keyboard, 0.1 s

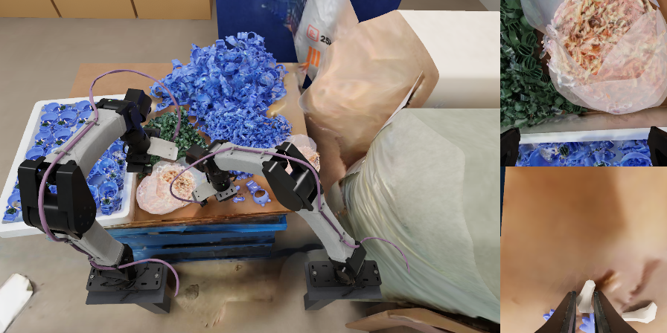R -62 870 454, 8 100 3, -45 1 89, 12. L -283 723 500, 2 99 15, -5 15 -99, 88. Camera 1335, 2 83 55, 100 -3 0

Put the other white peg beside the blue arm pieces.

R> x2
